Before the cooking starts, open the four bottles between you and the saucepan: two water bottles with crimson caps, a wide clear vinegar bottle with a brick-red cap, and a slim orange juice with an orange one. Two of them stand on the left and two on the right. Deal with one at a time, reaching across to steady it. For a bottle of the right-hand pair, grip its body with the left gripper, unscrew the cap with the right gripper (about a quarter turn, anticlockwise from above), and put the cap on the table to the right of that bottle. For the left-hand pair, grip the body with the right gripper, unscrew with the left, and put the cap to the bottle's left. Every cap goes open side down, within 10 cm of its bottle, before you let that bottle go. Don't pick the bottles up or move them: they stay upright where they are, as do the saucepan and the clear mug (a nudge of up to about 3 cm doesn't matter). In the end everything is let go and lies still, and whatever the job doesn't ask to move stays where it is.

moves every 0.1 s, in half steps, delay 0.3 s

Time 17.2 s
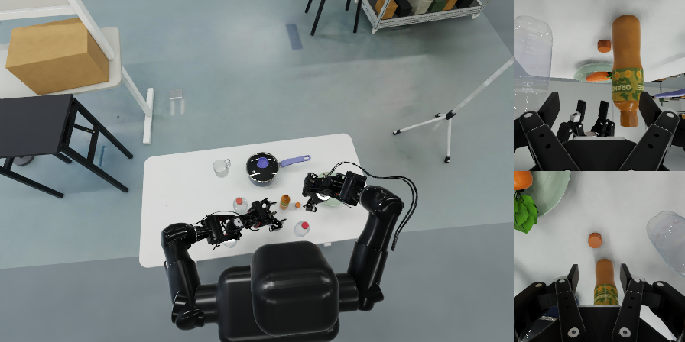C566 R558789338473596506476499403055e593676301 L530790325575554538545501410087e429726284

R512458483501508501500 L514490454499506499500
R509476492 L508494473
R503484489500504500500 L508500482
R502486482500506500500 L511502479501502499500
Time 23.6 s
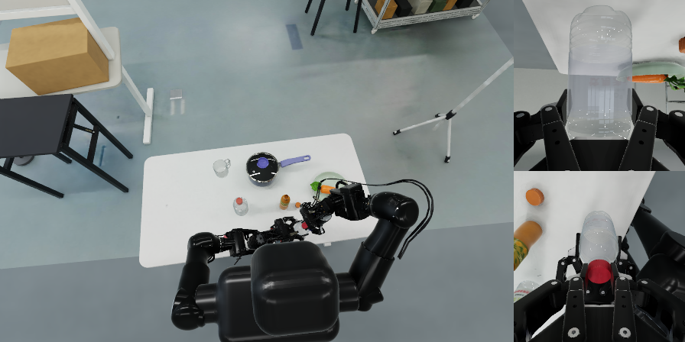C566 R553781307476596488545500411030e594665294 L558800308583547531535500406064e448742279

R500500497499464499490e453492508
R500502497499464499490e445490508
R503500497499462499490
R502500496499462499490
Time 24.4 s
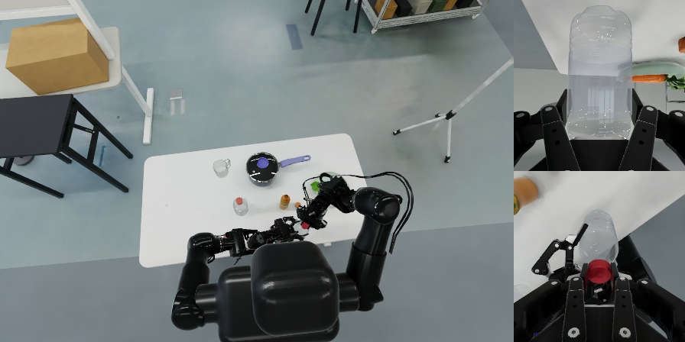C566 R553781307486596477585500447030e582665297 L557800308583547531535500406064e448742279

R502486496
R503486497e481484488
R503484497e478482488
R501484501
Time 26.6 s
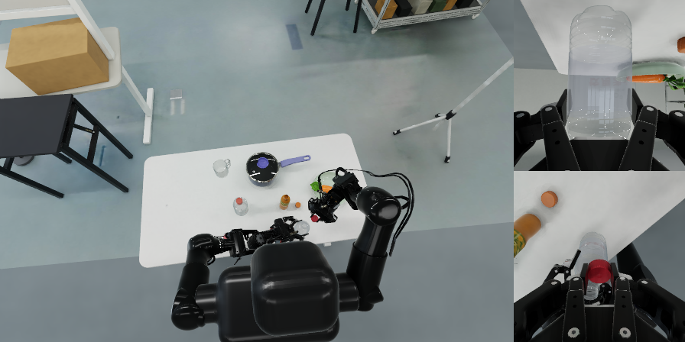C566 R565781315481597482574502433030e583664297 L557800308583547531535500406064e448743278

R518570484497522500490
R513570482497520500490
R509570481497518500490
R504564480497514500490
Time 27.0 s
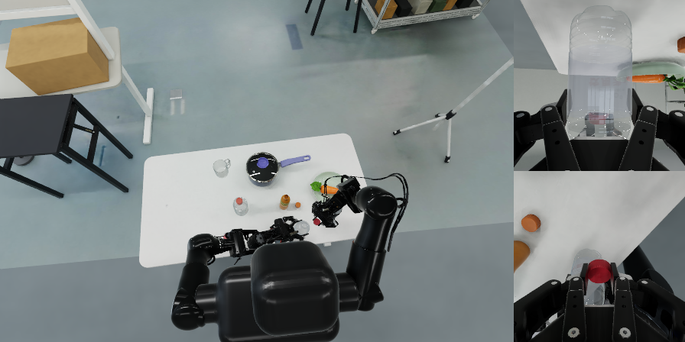C566 R570793313479596484563501422030e586673301 L557800308583547531535500406064e448743278

R502542485497508500490
R500534492
R499536499500502500490
R499534496
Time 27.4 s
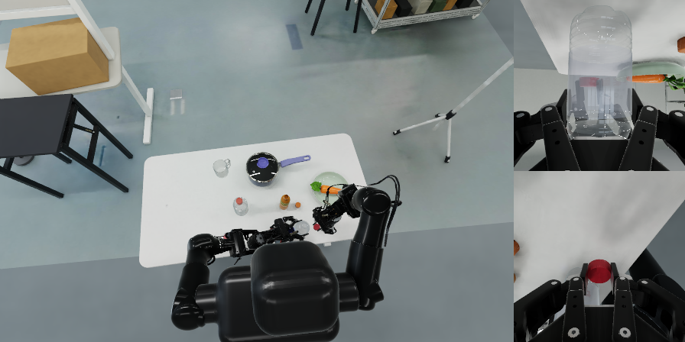C566 R572806310477596485553499415030e588683305 L557800308583547531535500406064e448743278

R497528497500502500490
R497522497
R497518497e486516505
R499516499e486514505
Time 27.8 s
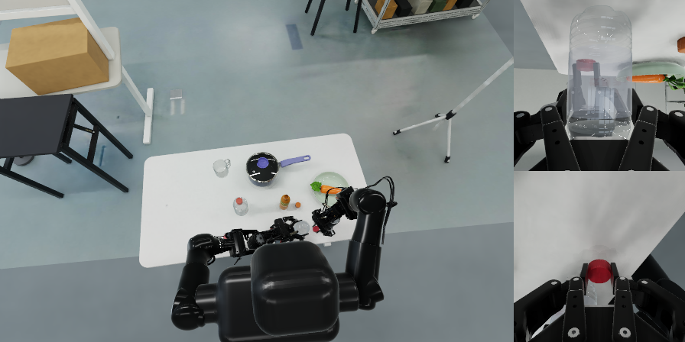C566 R572813309477596485552499414030e588689306 L557800308583547531535500406064e448743278

R500516497500502500490
R500516497
R499516499
R497510500
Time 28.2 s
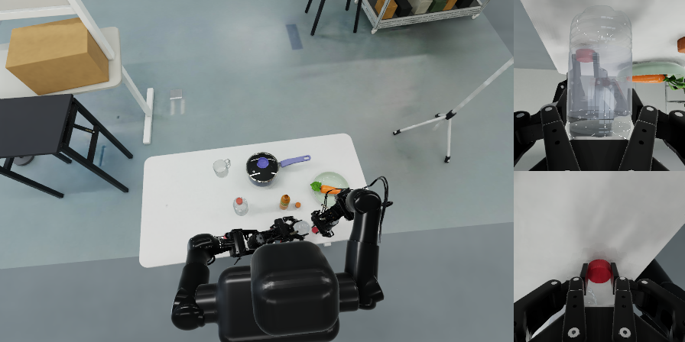C566 R571816309477596485551499414030e586692307 L557800308583547531535500406064e448743278

R497504500
hold
hold
R499500501500500500526
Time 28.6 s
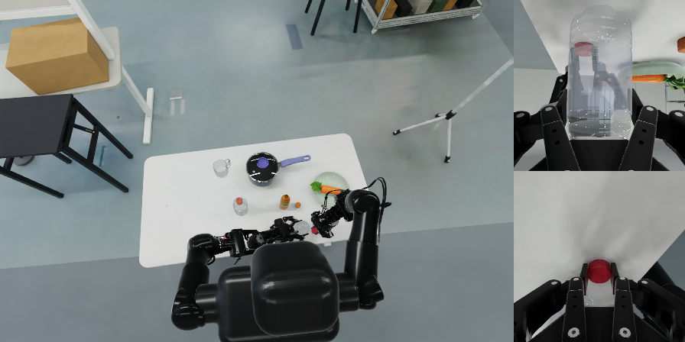C566 R572818308477596485550499413030e586694307 L557800308583547531535500406064e448743278

R499498501500500500526
R500498500500500500522
R499498499500500500506
hold
hold
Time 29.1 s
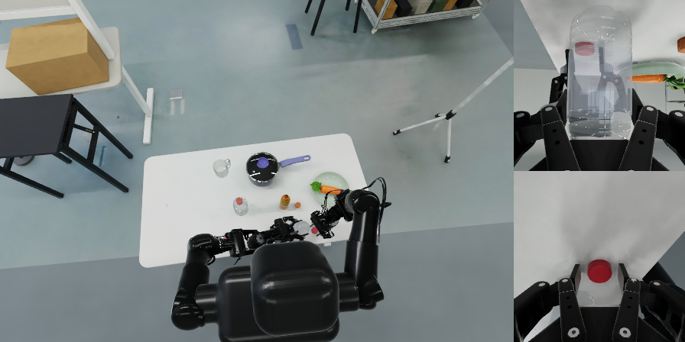C566 R571818309477596486550499413052e586694307 L557800308583547531535500406064e448743278

hold
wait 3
R500486500500500500532 L500500500500500500525
R501472501500500500532 L500500500500500500525
R504456502500500500521 L480488494500500500521
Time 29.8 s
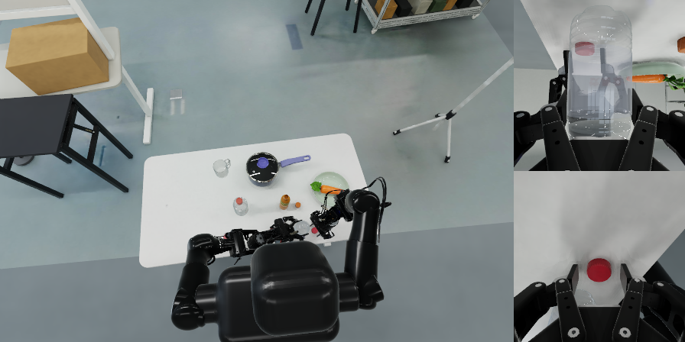C566 R571818308477596485550499413055e586694307 L557800308583547531535500406064e448743278

R503446500500500500505 L461478487500502500505
R490424507500504506500 L437466491504508507500
R477406511500510511500 L421456494509516516500
R469416510501512516500 L422456502511520517500
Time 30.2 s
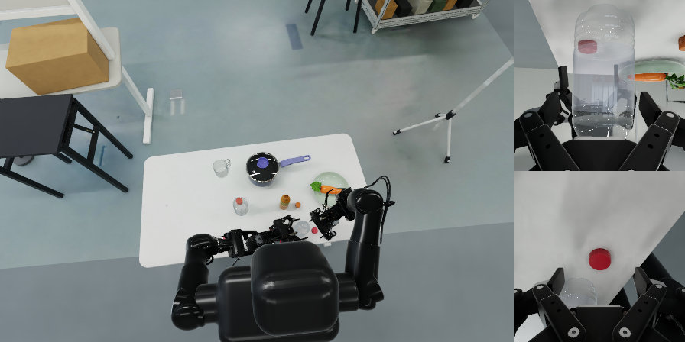C566 R571812308476596486550499414087e587688306 L555798307583546530534500406087e445742279

R463432504501512516500 L428464507511520517500
R472452502500510511500 L443474509511514515500
R463462493497508514500e528480480 L443478509512516513500
R451462486497508517500e532486481 L433478505511520515500
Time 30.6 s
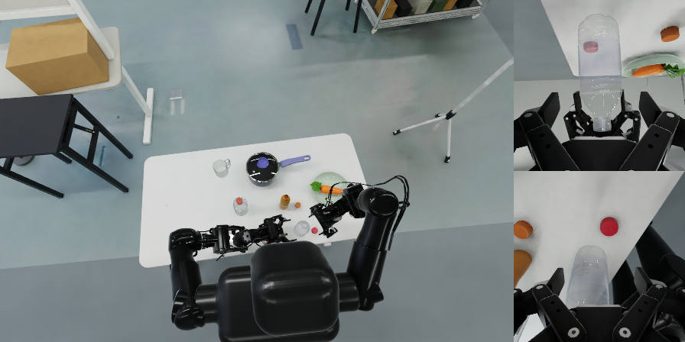C566 R565795310467594487544503410087e590675301 L542791304582553522521507403087e432732282

R457470486497508514500 L442480511509514513500
R452480484497508514500 L442480511509516513500
R441484478495508518500 L433480505511520515500
R446486480495508515500 L439480511512514513500
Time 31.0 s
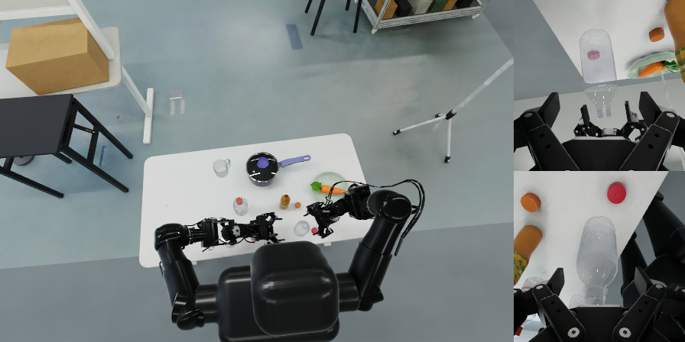C566 R557787308457590488538506408087e594670298 L530786304579560515508515401087e423721284

R445494483494508514500 L442480508509514513500
R435500484495508515500e507526510 L436478505508518514500e479432495
R438502481495506515500e508528512 L437478509509516513500e480432494
R437502482494508517500 L439476511512516513500
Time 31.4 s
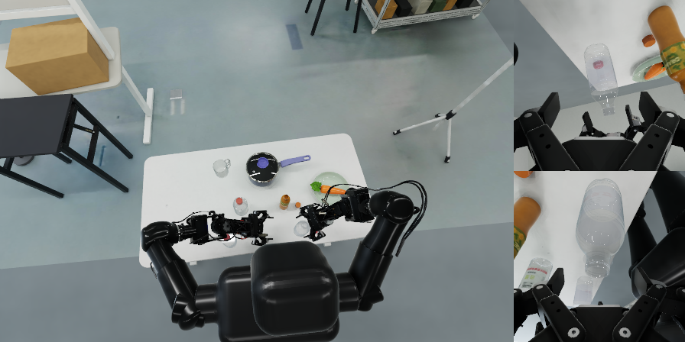C566 R546784305447584489532507405087e595671297 L518783303574566509493521402087e417710283

R434504485495508515500 L435476506511518515500
R433506481495506515500 L438476506509516513500
R433506481495506515500 L438474506509516513500e492436486
R431508482492506515500 L435476503508518514500e498432486
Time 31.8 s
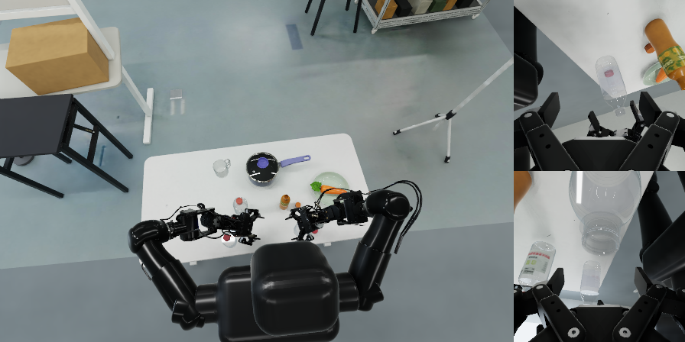C566 R532784303437577490525508404087e595676300 L505779303568573503477525406087e413698281

R434508482492506515500 L440472509508518514500
R433508486495508515500 L440474509509516516500
R431508485495508515500 L438476506509516516500
R437508485494506514500e487550512 L445478502507516513500e503448483
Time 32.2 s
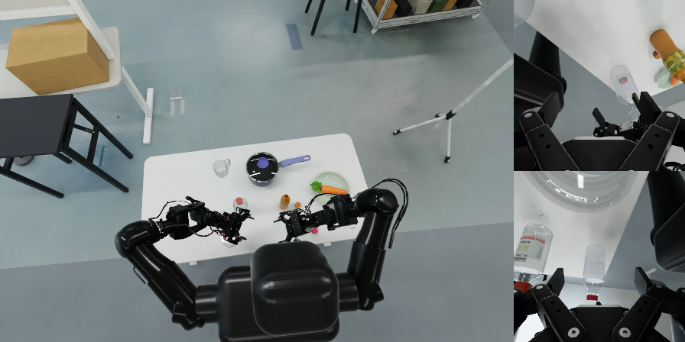C566 R520784300430570491520507402087e591682304 L494776302562579498464525410087e411688278

R441508487494506514500e490552510 L452484501507516513500e512446489
R445508491495508513500 L459482506508514514500
R452508490495506510500 L466486502507512513500
R462506492497504508500 L473490500505510509500
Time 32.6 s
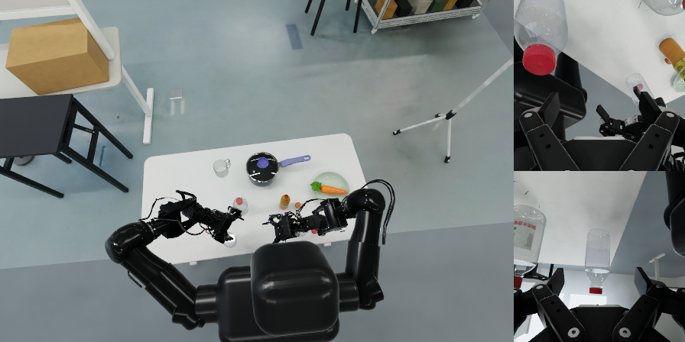C566 R505786298421561493514506401087e587692307 L480772301551586493449524418087e410680274

R478504494 L484494501503506506500e518468499
R482504495497502503500 L489496500501506504500e527462505
R482506498498502504500 L490492501504508507500
R483506497e501524499 L491494503503504506500
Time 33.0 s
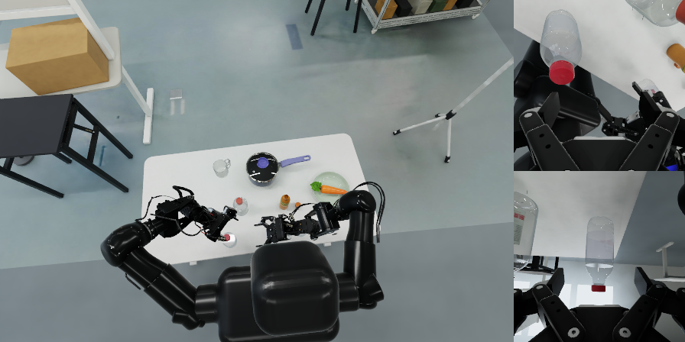C566 R496787296417556495509505401087e583699308 L474770301543590492440522423087e411674272

R485504495498502504500 L492498500501504504500
R486502500497502506500 L492498500501504504500e527472505
R486504500 L493498498501506504500e535464505
R485504495497502503500 L494494503503506506500
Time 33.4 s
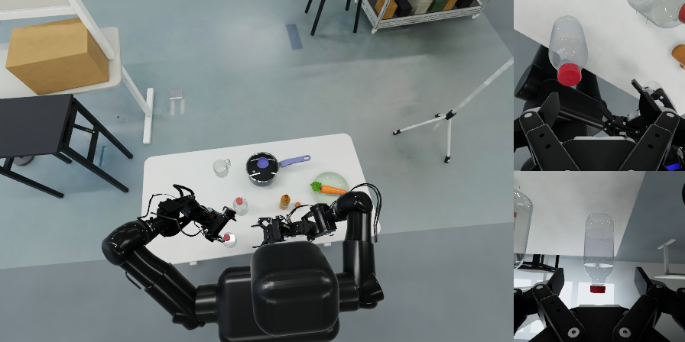C566 R492788295416554495508504400087e582702308 L472770300539592491437520425087e415669273

R490504495 L499496501
hold
Le514486500
Le514486500
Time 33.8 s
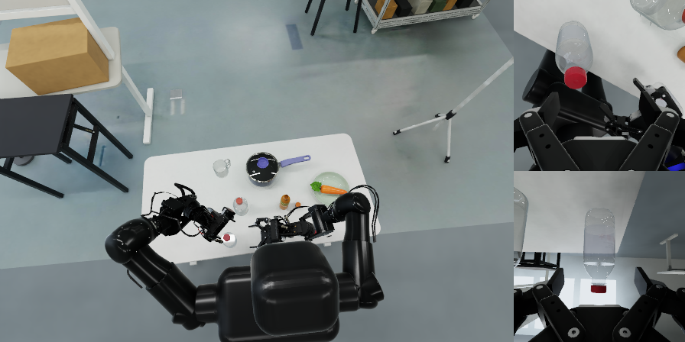C566 R490788295414552496507503400087e582705308 L470769300536593491434519427087e419665273

hold
hold
hold
hold
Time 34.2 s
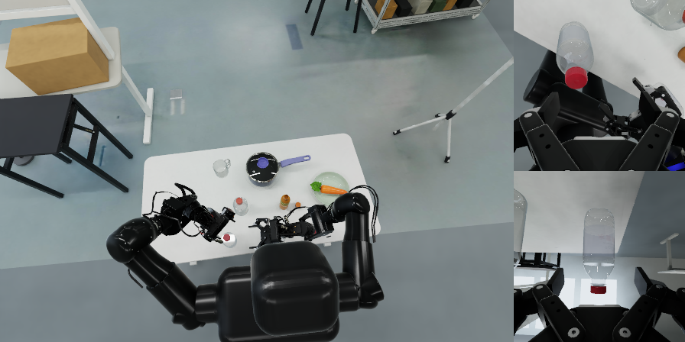C566 R489788295414551496507503400087e581705308 L470769300536593491434518428087e421664274

hold
hold
hold
hold
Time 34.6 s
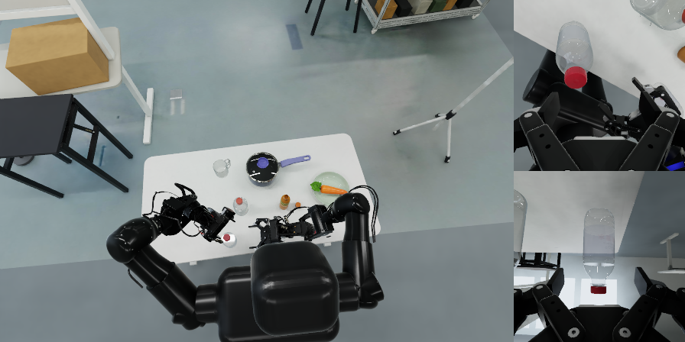C566 R489788295414551496506503400087e581706308 L470769300536593491434518427087e421664274

R483504499500502503500 L497502494501506507469
R465508497498504507500 L496504487502512514469
R449514493497504511500 L494508481504518521480e559468513
R444520492495506513500 L494510479502520526500e577462515
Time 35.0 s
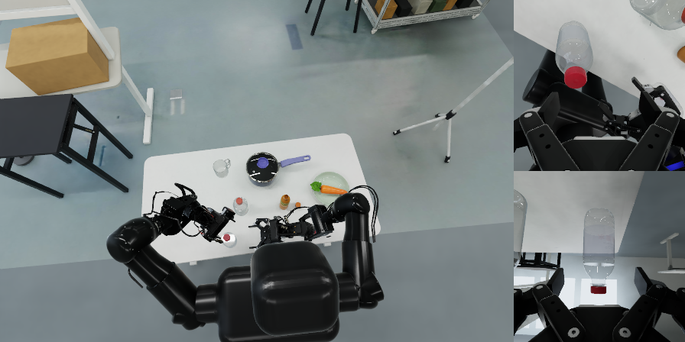C566 R489789295414551496506503400087e581707308 L470769300535593491433518428082e422663274

R445530494495504510500e485574481 L492514480502520526500
R449534495497502508500e489576477 L493520484502516523500
R463528499496504507500 L495518486501512516500e563486512
R469520496 L497520491500508508500e558490512
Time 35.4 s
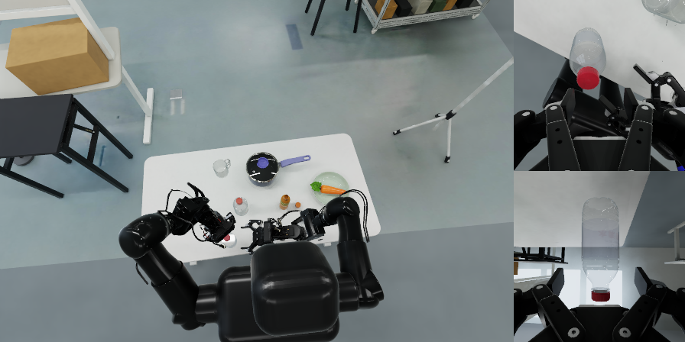C566 R478792295410544498502501400087e576715306 L469771296520597489424508436057e432658276

R470514498 L496522498500504506500
R473512498e493528487 L499520499
R480510496e500528486 L497518500e538502508
R486508500 L497516500501502501500e545498507
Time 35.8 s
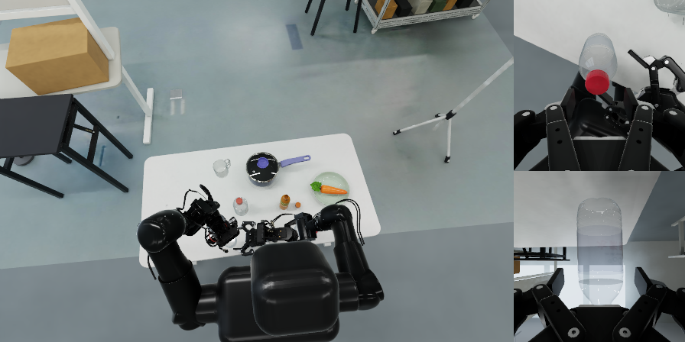C566 R471797295409541500500499400087e573726303 L468775294510599488419502442057e443656279

R486506497 L496512501
R486506497 L499510499
R487506498e500520489 L499512499
R487508498e503524486 L497514500e522506506
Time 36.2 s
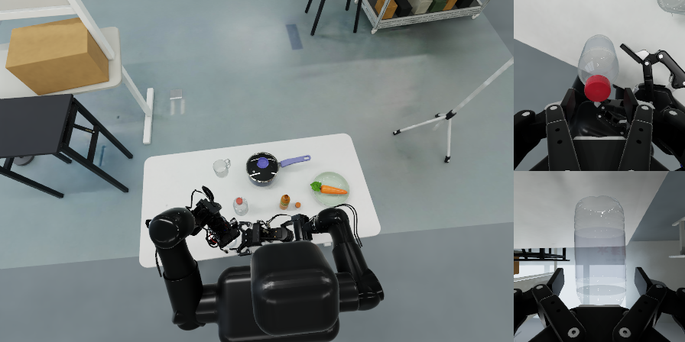C566 R467799295409541500500499400087e572730301 L468779294510599489419501442057e448657281

R494506500 L497508500500502503500e524502505
hold
hold
hold
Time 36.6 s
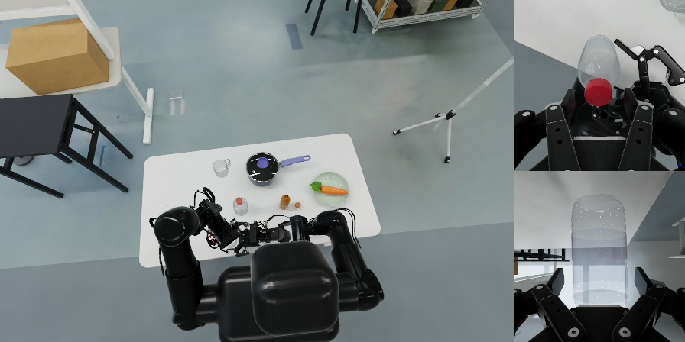C566 R464800295409541499500499400087e571733299 L468781293509599488418501442057e451658282

hold
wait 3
R500500500500500500460 L500500500500500500460
R500500500500500500460 L500500500500500500460
R500500500500500500460 L500500500500500500460
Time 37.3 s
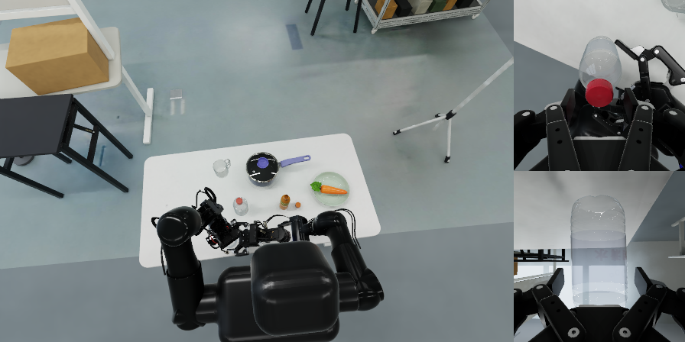C566 R464800294409541499501499400087e571733299 L468781293508599488418500443057e452658282

R500500500500500500460 L500500500500500500471
R500500500500500500460 L500500500500500500471
R500500500500500500460 L500500500500500500471
L500500500500492500490
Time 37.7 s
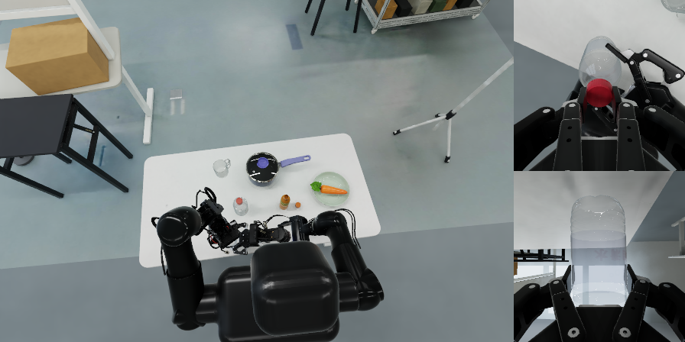C566 R464800294409541499501499400064e571733299 L468781293508599488418500443030e452658282

L500500500500484500490
L500500500500474500490
L500500500500466500490
Re512514492 L500500500500464500490
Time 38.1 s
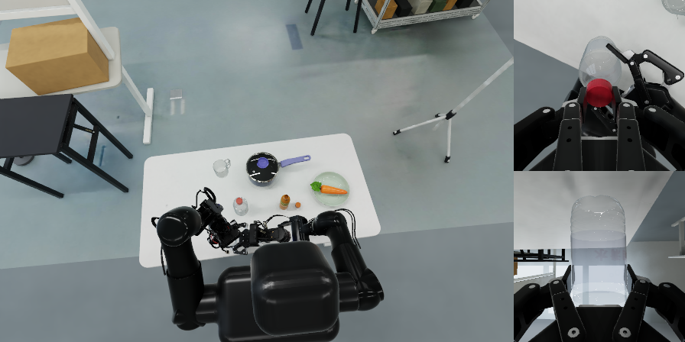C566 R464800294409541499501499400064e571733299 L468781293509599489420500440030e452658282

Re513516491 L500500500501464499490
L501500501501464499490
L500500500500464500490
L500500500500464500490
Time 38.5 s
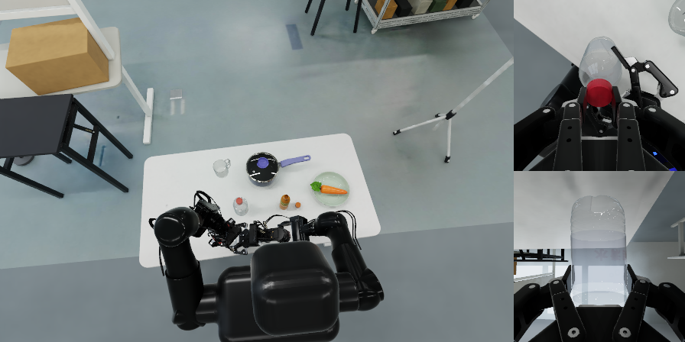C566 R464800294409541499501499400064e572734298 L468781293511599491437500422030e450658282

L500500500501464499490
Re512514489 L500500500501464499490e477502496
Re512516489 L500500500499464499490
L501500501499464499490
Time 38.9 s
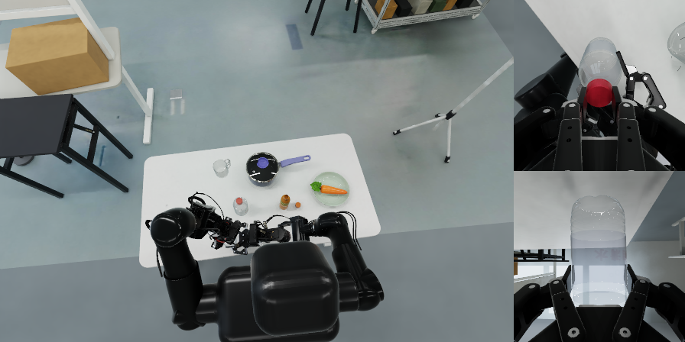C566 R464800294409541499501499400064e572735298 L468781293513599495461500408030e448658281

L500500500500464500490
L500500500501464499490
L500500500501464499490
L500500500500464500490
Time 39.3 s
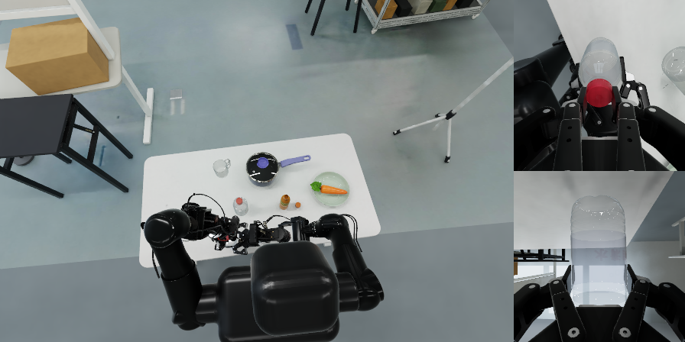C566 R464800294409541499500499400064e574737297 L468781294514599498487500401030e445658281

Re510514490 L500500500500464500490
Re509514489 L500500500500464500490
L500500500500466500490
L500500500500466500490
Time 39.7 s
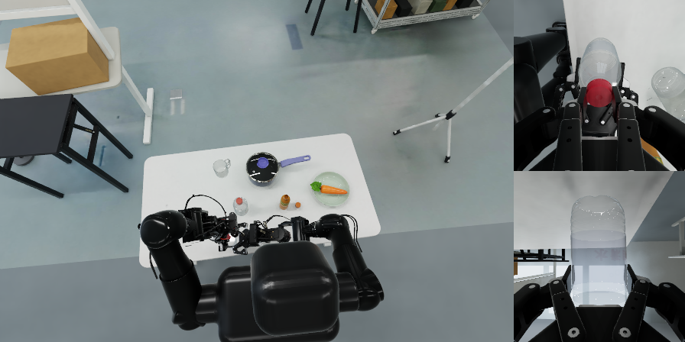C566 R464800294409541499501500400064e574737297 L468781294514599502515500401030e443657280

L500500500500464500490
L500500500501464499490
L500500500501464499490
L500490500500480500490
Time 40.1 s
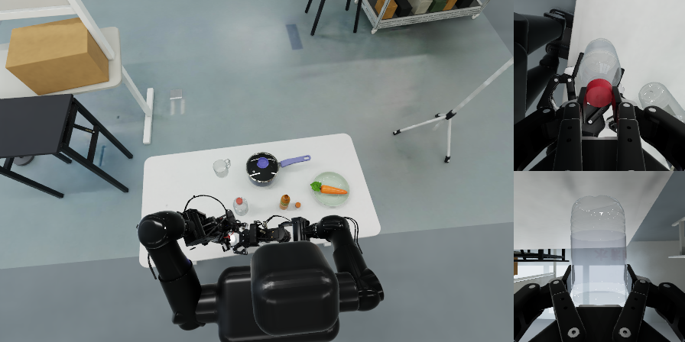C566 R464800294409541499500499400064e575738296 L468781294513599506541500409030e441657280

Re507512490 L500482500
Re507512490 L500486500e489492488
L501486501e486494488
L500486500
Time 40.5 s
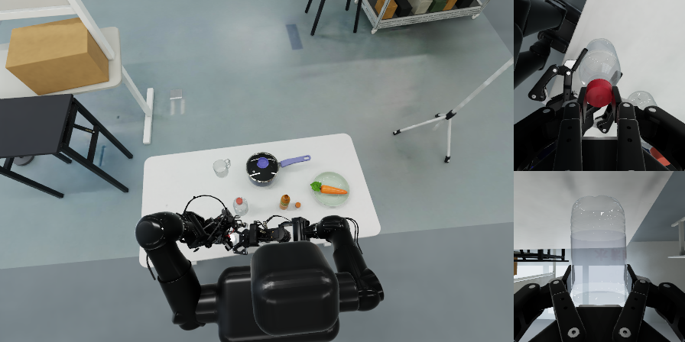C566 R464800294409541499501500400064e575739295 L468779294511599508558500418030e440657279

L500484500
L500484500
L500484500
L501486499
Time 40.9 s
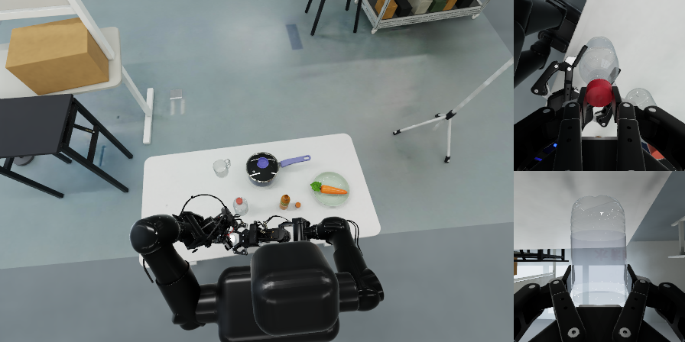C566 R464800294409541499501499400064e576740294 L468776294511599508558500418030e439655276

L501492499
L500496497
hold
hold
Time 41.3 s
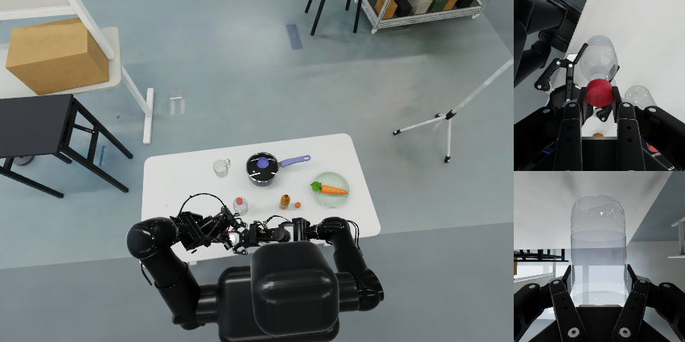C566 R464800294409541499501499400064e576740294 L468774294511599508558500418030e438653274

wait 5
L483500494500512500490
L467500485500524503490
L460508483500528503490
L458518484499532501490
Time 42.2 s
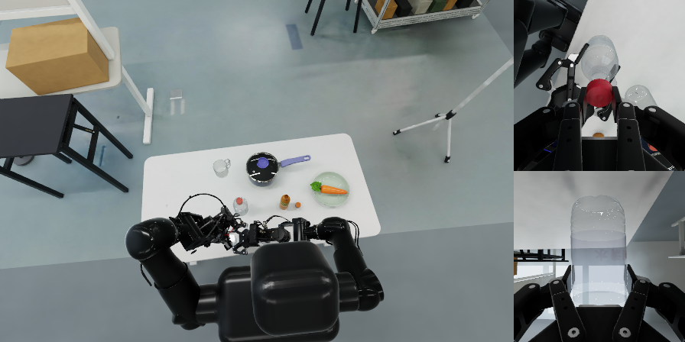C566 R464800294409541499501499400064e576740294 L467773293512599508556500417030e437653274

L461534490497532500490
L463548496499532499490
L469560499499532499490
L472568499497532500490
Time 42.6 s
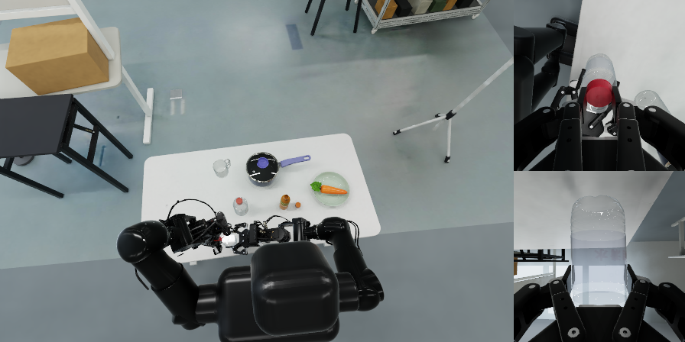C566 R464800294409541499501499400064e576740294 L459776290511599505535501406030e433654273

L482544498497518500490
L486546497497516500490
L486562505499526499490
L484558501499522499490
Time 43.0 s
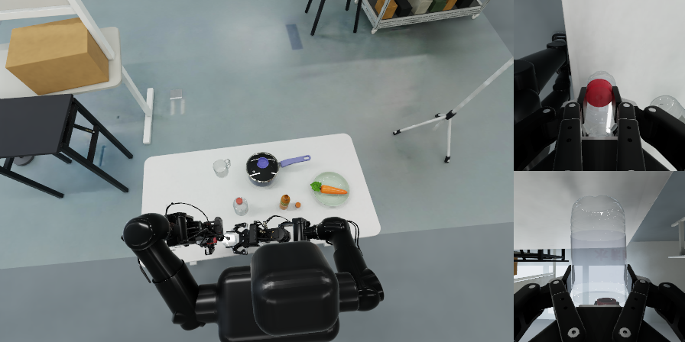C566 R464800294409541499501499400064e576740294 L453787291512599502512501401030e431663280

L487558498499518499490
L490566501499520499490
L490566501499518499490
L494542497500510500490
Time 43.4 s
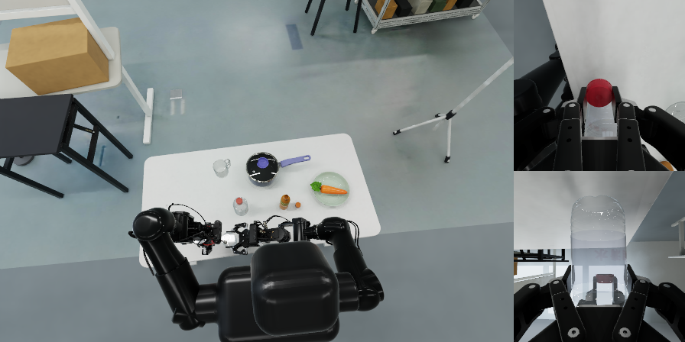C566 R464800294409541499501499400064e576740294 L450797292514599500497501400030e431672285

L497534497500506500490
L500536500
L500536500499504499490
L501528499
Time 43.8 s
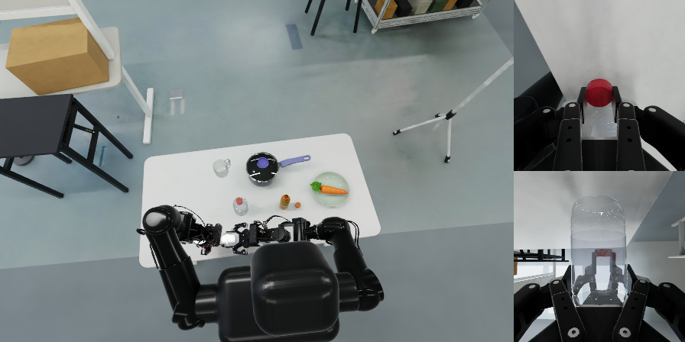C566 R464800294409541499501499400064e576740294 L448807292514599499486501401030e432681290

L501522499
L503518500
L503518500
L503516500500504500490
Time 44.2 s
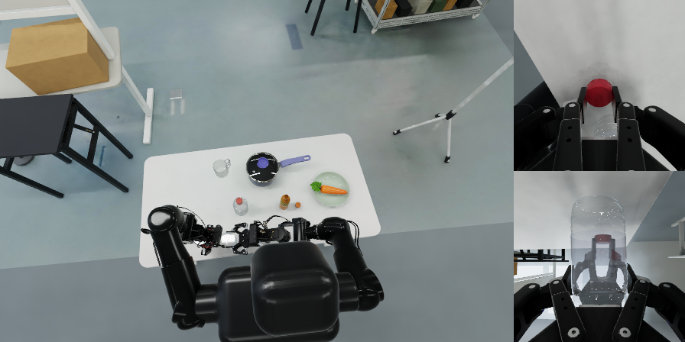C566 R464800294409541499501499400064e576740294 L447813292514599498484500401030e432687292

L503516500
L503514503e493516498
L503510500e490510498
L500504500
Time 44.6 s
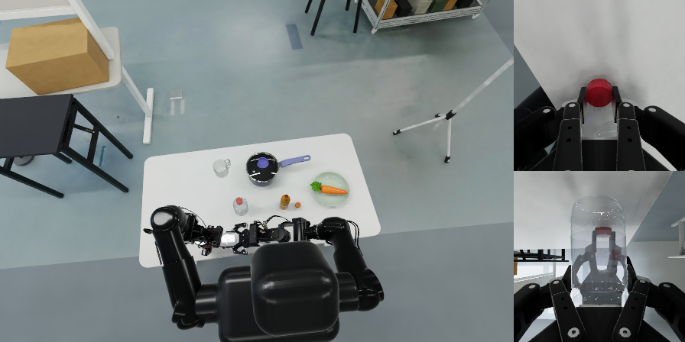C566 R464800294409541499501499400064e576740294 L447817292514599498483500401030e433690292

hold
hold
hold
L501500501501500499527
